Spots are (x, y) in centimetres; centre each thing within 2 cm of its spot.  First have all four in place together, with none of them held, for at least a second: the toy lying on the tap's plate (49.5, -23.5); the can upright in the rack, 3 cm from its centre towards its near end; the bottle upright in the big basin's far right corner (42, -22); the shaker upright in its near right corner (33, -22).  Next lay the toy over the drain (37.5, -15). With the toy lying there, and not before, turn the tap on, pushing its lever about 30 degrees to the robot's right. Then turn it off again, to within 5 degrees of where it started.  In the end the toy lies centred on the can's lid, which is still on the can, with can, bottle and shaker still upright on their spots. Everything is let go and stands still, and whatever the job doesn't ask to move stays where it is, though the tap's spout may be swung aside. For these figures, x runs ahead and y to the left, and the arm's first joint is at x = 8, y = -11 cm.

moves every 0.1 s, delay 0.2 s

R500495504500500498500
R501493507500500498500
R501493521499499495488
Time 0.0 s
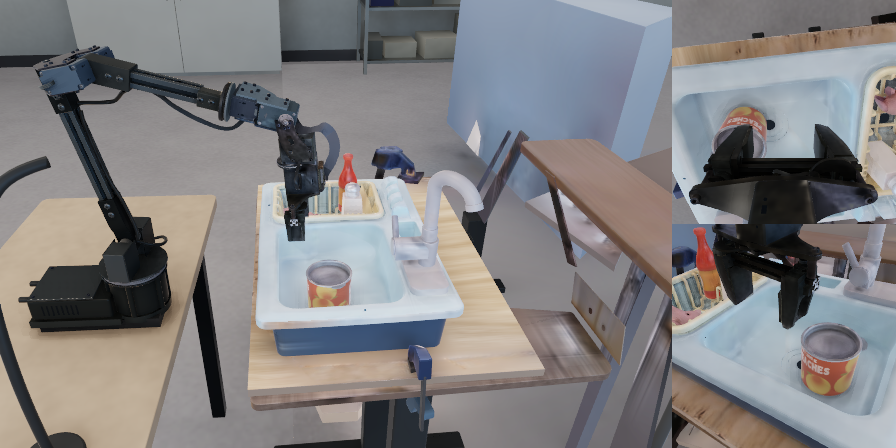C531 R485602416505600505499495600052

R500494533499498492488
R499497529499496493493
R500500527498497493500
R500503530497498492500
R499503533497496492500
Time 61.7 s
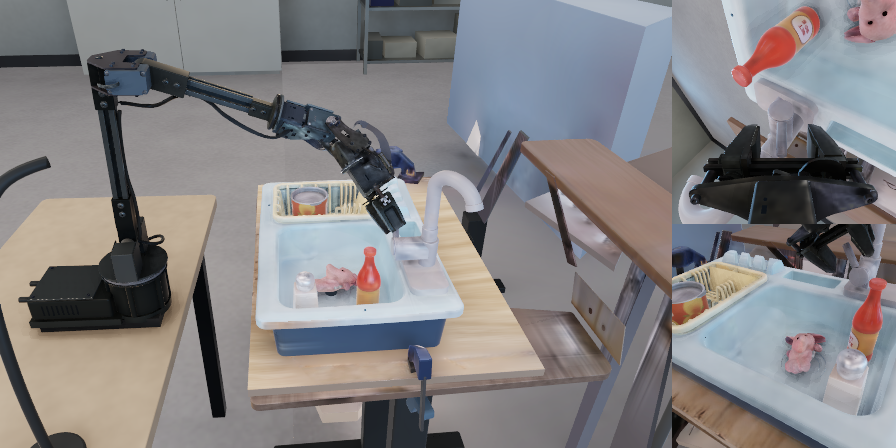C531 R520600410556571457492556582040

R500501501500499500475
R499501500501500501492
R499501501500500501492
R499501501501500500492
R500501500503500500492
R500500500505500501492
R500498499509500501492
R500498498515500501492
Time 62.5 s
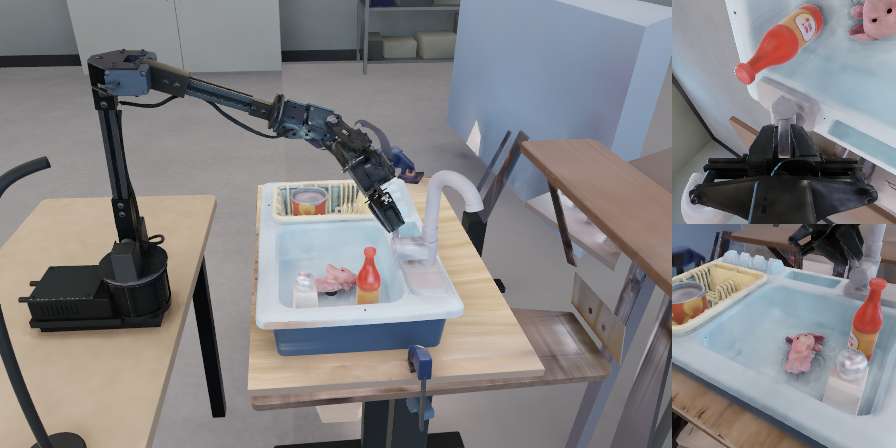C531 R520599410556571457492557582009

R500499497518500501492
R500498496520501501492
R501498496521501501492
R501498496521501501492
R500498496519501501492
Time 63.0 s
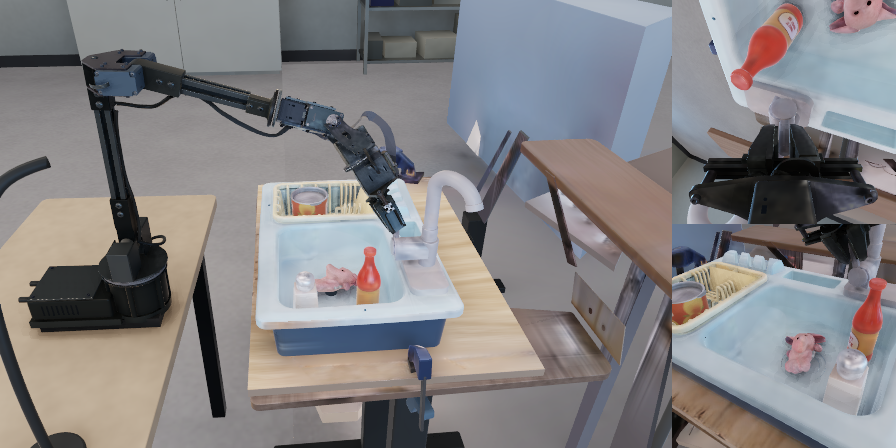C531 R520599409553582480489530595009

R500499497517501501492
R500499498512501501492
R500499498508501501492
R500499499506500500492
R500500500504500500492
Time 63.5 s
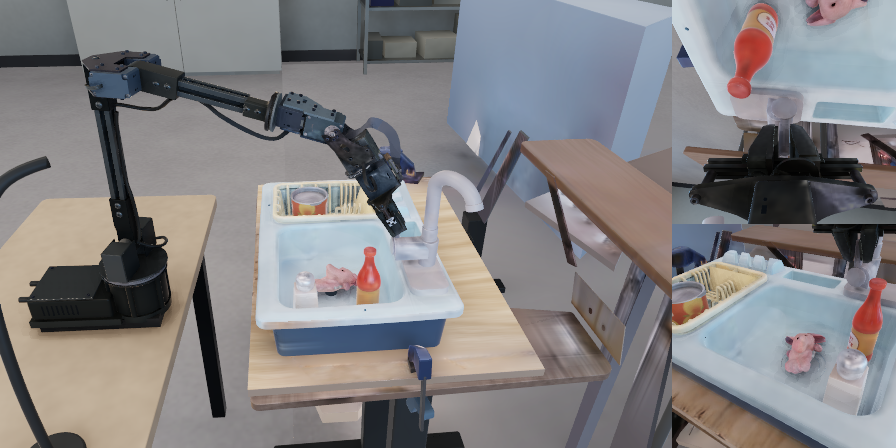C531 R520598408552585499489509599009

hold
hold
hold
hold
hold
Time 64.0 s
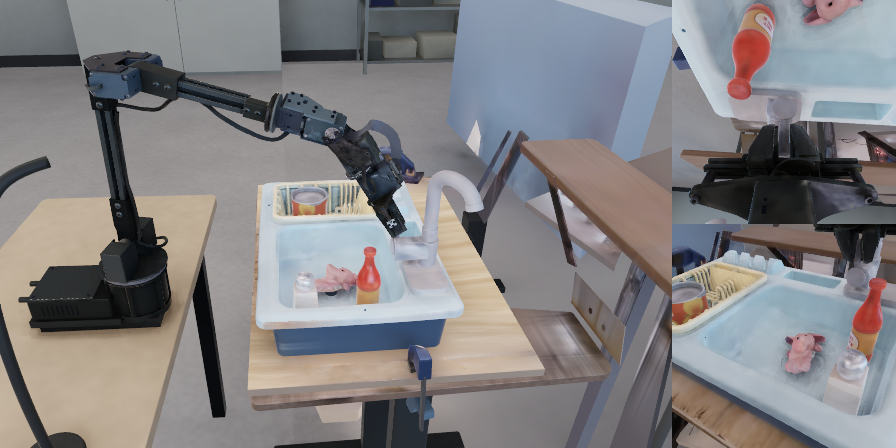C531 R520598408552586501488506599009

hold
R500499501498500500492
R500499501496500500492
R500500501491500499492
R500500503485500498492
R500500504480500498492
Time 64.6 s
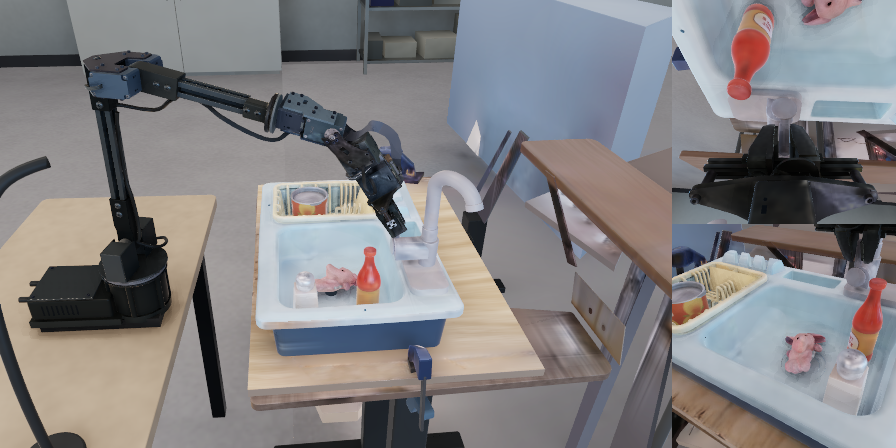C531 R520598408552586500489506599009

R501499505479499497492
R501499505479499496492
R501499505478498496492
R501499505480498497492
R501499504483498497492
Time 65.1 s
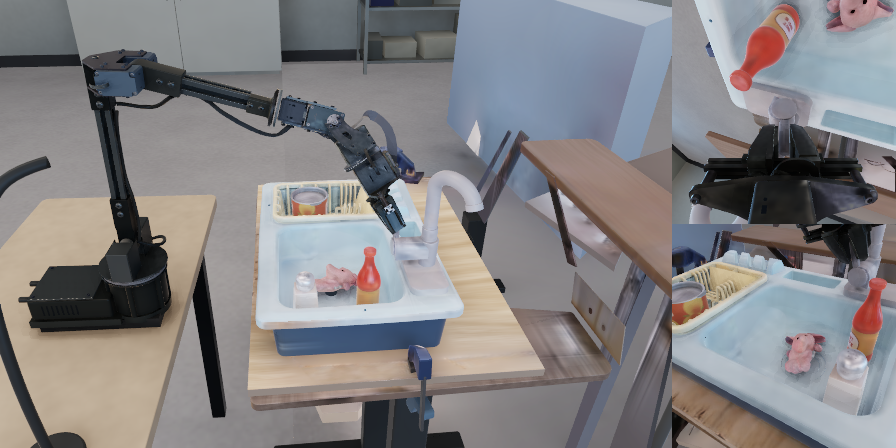C531 R520599409554579470491540591009

R502499504487498498492
R502498503491499498492
R502498503494499498492
R502498502496498498492
R502498501497498499528
